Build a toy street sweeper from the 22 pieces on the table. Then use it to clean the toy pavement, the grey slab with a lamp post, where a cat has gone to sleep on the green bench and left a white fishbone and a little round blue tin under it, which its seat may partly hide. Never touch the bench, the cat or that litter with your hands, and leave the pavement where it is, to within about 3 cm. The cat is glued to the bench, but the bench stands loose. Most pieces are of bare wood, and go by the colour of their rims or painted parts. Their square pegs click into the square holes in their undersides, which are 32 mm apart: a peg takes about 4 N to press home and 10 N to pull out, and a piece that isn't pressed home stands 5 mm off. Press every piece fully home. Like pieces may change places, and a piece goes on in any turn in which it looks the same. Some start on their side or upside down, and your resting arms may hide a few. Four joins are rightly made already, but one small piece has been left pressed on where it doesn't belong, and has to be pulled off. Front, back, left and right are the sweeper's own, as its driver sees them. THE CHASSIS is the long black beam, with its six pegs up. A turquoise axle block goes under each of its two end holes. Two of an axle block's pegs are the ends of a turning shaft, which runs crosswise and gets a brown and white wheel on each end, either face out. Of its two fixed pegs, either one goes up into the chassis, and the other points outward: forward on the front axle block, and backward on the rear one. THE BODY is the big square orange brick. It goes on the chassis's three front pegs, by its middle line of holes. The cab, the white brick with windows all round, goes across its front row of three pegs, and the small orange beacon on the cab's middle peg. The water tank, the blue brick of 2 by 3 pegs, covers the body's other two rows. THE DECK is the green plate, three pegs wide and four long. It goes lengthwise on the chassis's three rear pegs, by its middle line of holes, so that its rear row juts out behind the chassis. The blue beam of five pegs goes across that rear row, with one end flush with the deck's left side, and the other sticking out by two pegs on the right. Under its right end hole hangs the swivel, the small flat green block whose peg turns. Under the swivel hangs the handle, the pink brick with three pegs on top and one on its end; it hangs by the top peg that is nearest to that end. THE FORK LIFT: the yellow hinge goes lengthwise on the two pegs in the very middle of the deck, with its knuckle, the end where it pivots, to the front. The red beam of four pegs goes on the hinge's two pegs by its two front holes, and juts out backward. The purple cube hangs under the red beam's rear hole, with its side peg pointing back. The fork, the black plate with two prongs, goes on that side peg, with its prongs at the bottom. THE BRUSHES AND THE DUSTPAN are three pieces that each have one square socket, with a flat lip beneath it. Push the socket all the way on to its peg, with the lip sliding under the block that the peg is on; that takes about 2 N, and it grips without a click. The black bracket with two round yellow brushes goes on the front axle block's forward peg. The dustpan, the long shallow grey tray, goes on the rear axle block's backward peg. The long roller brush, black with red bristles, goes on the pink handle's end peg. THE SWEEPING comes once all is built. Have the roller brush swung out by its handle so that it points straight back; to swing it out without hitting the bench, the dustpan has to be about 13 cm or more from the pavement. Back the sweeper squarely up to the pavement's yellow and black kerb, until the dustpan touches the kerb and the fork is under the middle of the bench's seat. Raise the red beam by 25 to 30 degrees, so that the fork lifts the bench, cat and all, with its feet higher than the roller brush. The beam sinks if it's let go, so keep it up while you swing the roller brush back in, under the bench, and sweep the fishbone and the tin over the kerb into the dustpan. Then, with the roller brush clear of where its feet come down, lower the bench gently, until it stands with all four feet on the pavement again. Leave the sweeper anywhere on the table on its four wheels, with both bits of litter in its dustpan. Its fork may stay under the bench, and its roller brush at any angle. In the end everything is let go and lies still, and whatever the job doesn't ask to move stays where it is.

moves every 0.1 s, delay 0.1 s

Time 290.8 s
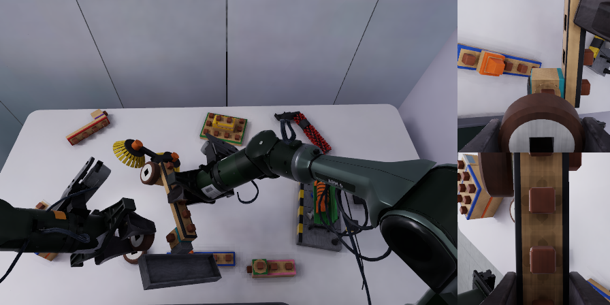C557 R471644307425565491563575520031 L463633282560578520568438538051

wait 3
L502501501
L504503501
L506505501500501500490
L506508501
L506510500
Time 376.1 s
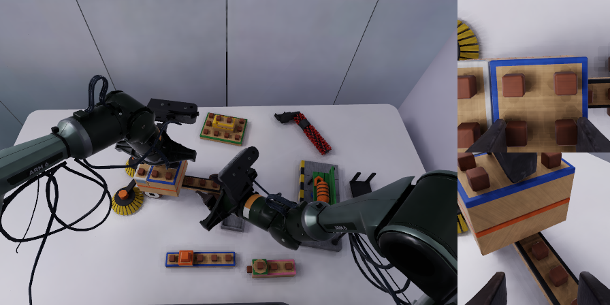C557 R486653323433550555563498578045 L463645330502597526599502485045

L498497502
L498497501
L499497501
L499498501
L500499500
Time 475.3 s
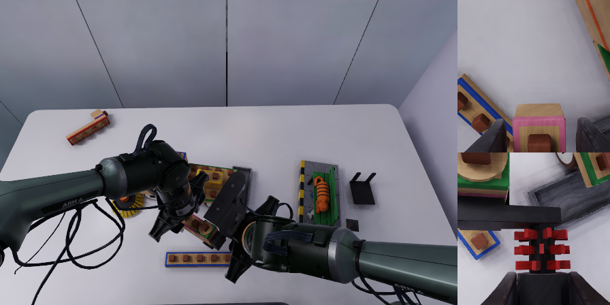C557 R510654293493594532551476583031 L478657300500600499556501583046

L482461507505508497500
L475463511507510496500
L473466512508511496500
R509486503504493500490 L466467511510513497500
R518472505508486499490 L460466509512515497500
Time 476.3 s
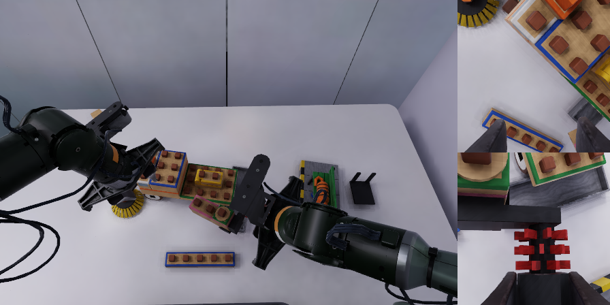C557 R519642300485589542543467584031 L458630306513597522576476561046

R522486524510503505490 L476488500508509502500
R527483529512505506490 L473485499510510502500
R519487522510503504490 L480489500508508502500
R521488521510504504490 L480490500509507502500
R525487522510505504490 L479489499510508503500
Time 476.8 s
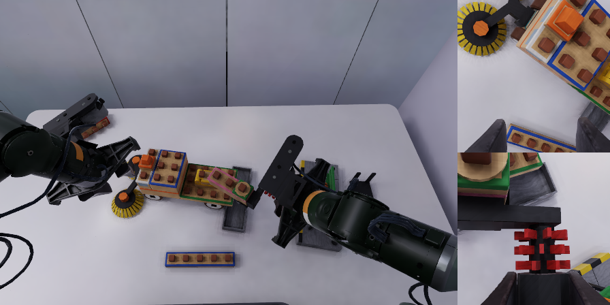C557 R528636309483583554551461577031 L449624306514594531583472549046

R530485526512507505490 L475486499512509503500
R533484525513508505490 L474486499513510505500
R534485524513509505490 L474487498513510506500
R534485522512509505490 L475488497512510506500
R535485520512509504490 L476489496512509507500
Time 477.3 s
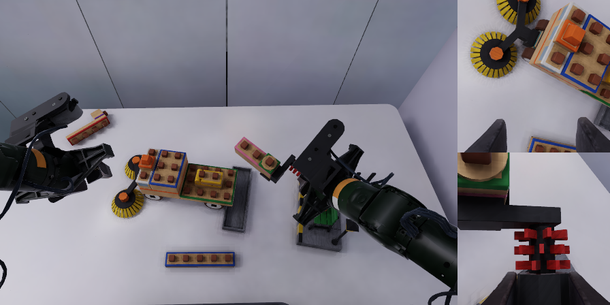C557 R542631319486573567563454563031 L440619305514590542589470534046

R536485518512510504490 L476490496512509507500
R536487516512510504490 L477491496512509508500
R537488513512511504490 L478492495512509509500
R539488511512510503490 L479493494512508509500
R540488510512511503490 L479494493512507509500
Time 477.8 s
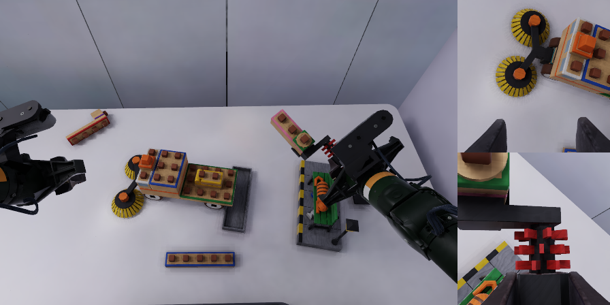C557 R559626326495562578574450544031 L430615302511584553595476519046

R541489507511511503490 L479496493512507510500
R541490504510511503490 L480497493511507511500
R542492502510511503490 L481497493511507511500
R528493502507507503490 L486498496508505508500
R528496499506507503490 L487499496507505509500
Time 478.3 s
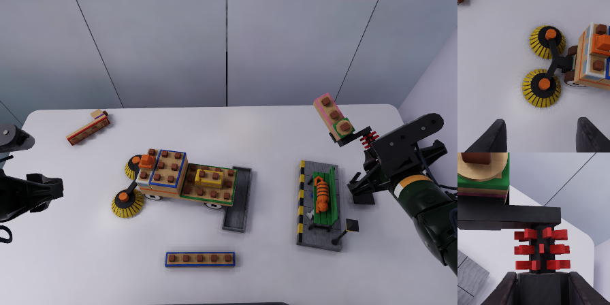C557 R577623329509552585581447524031 L422614298506577563599487507046

R532499497505508504490 L487501495508505510500
R539501494505510504490 L485501492509505511500
R526502495504506504490 L488501495507504509500
R523508494502506505490 L492500499504502506500
R527514491500507506490 L496499502503500503500
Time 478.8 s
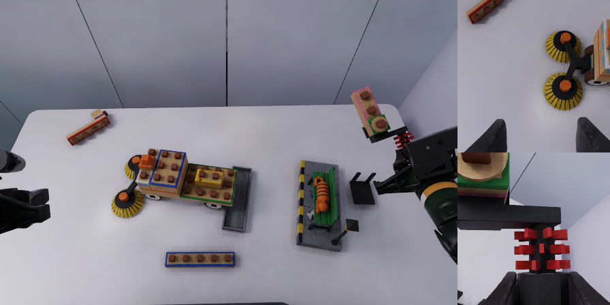C557 R592622327520546586584447509031 L417613295502572570600498499046

R534517488500510507490 L497500503
R523514491500506505490 L497500503
R520518490498506506490 L498500502
R521523488496507508490 L499499502
R525529484495508509490
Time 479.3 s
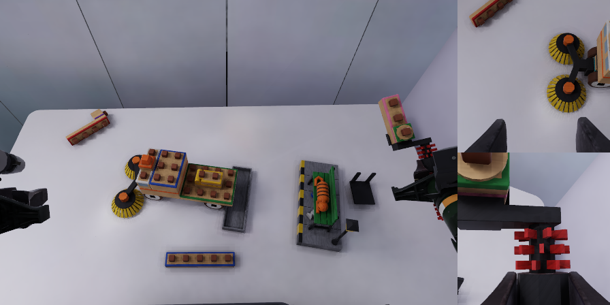C557 R604627323528548583588452498031 L417613295501571571600499500046

R517523488496506508490
R513526488495505508490
R513530487494505510490
R515537484491506511490
R509527488494504509490
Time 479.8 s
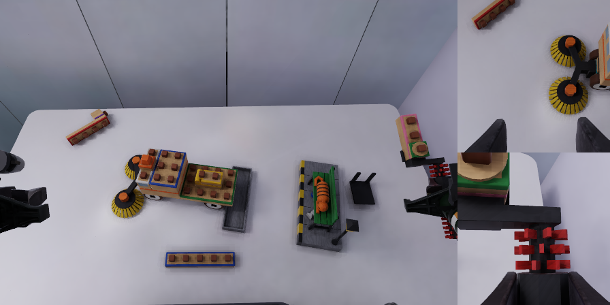C557 R613638316531558575591460493031 L416613296500570571600500500046

R506529488493503508490
R506533487491503509490
R506538485489504510490
R505541484487503510490
R505541483485502509490
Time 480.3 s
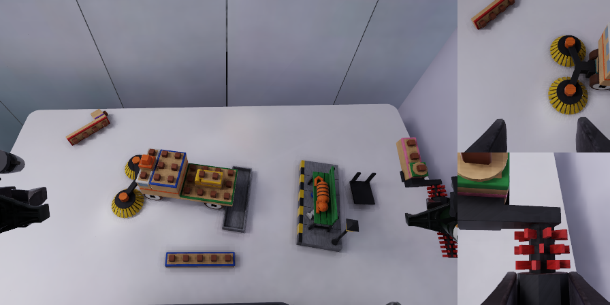C557 R616652310528571565595469493031 L416613296500570571600500500046

R505538484486502507490
R503533486487501505490
R502528489490501504490
R501523491492500503490
R500519494493499502490
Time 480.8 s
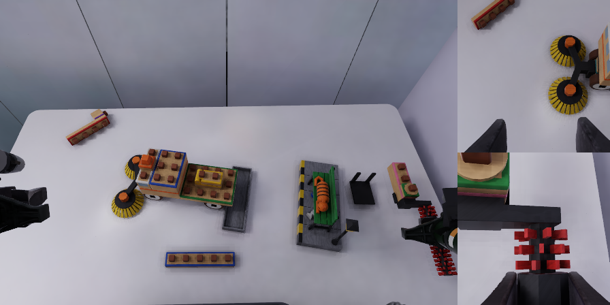C557 R617666304522584550597476497031 L416613296500570571600500500046

R501513496496500502490
R501511498
R500511500
R500510500
R499510500
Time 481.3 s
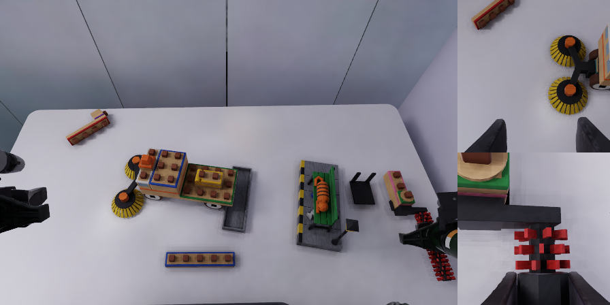C557 R618671302521586546597477499031 L416613296500570571600500500046

R497511501
R496511501
R495508500
R495505500
R495504500
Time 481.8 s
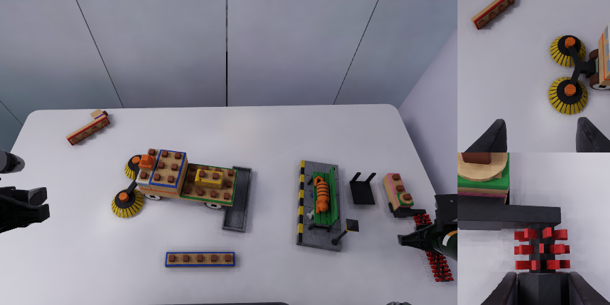C557 R619673302522586546597476498031 L416613296500570571600500500046

R495504500
R495503500
R495503500
R496502500
R497502500
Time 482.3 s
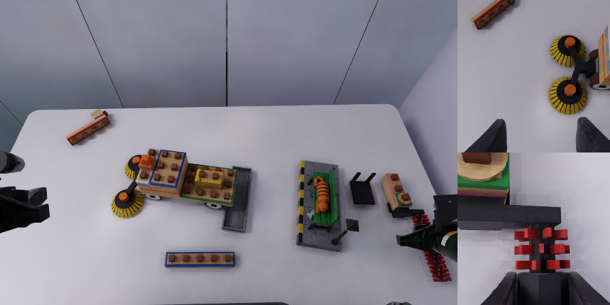C557 R618674302521586546597477499031 L416613296500570571600500500046

hold
hold
hold
hold
R501502500
R502505499500498500490
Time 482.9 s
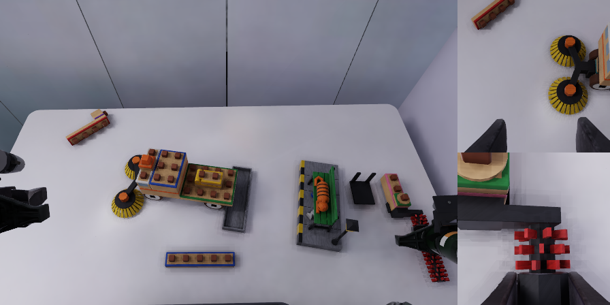C557 R617675302520586546598478498031 L416613296500570571600500500046

R501506499
R502506500
R502503500
R502501500
hold
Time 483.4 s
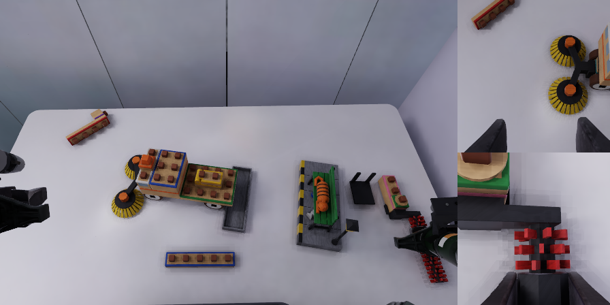C557 R617677302519586547598478500031 L416613296500570571600500500046

hold
R501501499500501500514
R501500499500501500513
R500500499500500500511
R500501499
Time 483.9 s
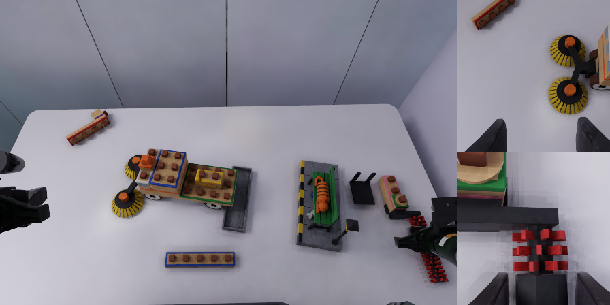C557 R618676302520586547598478499042 L416613296500570571600500500046

hold
hold
R498497497
R497492494
R496489492
R496488491
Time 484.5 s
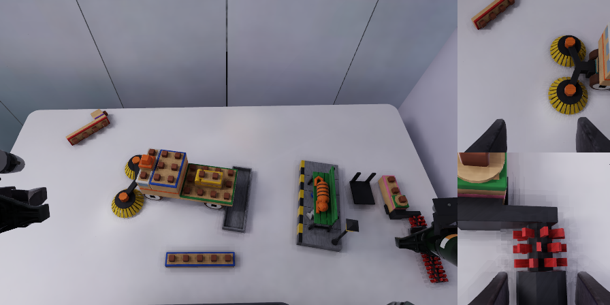C557 R617675302519586548598479499042 L416613296500570571600500500046

R497488491
R498488491
R499483494500501497500
R500477496501502496500
R503463510505503491540
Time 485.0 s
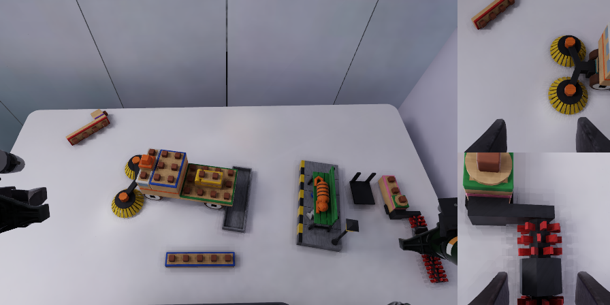C557 R616669300520585549597477499042 L416613296500570571600500500046

R505453523508504488540
R502448537510504488534
R501445544512506490515
R493448548514507496505
R485451549514508499500
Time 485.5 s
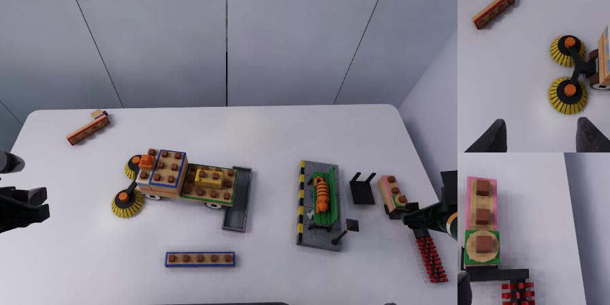C557 R615651312532575558594465494090 L416613296500570571600500500046

R479461543512507502500
R477468536510506504500
R477473531508506505500
R486480520506505504500
R482483519504504505500
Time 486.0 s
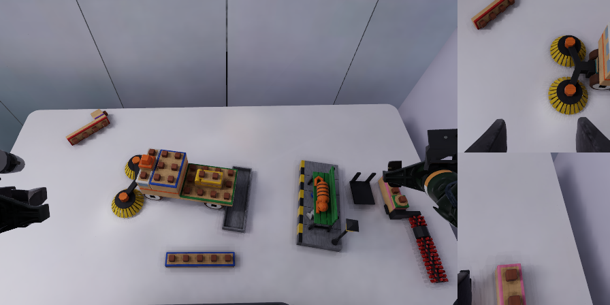C557 R606639329532568566594470485090 L416613296500570571600500500046

R476486519504504506500
R468485523504502506500
R477489517503502505500
R476491514501502505500
R471492514500502506500
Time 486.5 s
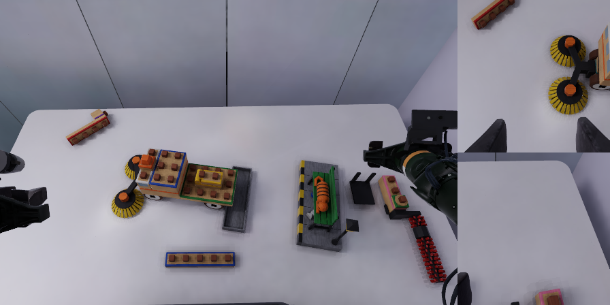C557 R595634336528567569596479482090 L416613296500570571600500500046

R463493515500502508500
R473495511500502506500
R472496508500502506500
R467497507499502506500
R460497508498502508500
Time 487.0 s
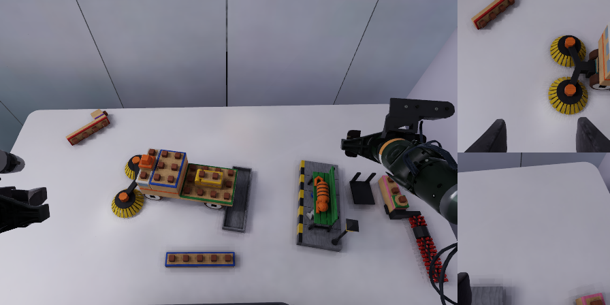C557 R582633341522570568597487481090 L416613296500570571600500500046

R471497506499502506500
R471498503498501506500
R466500501497501506500
R459500500496501507500
R470500500497501505500
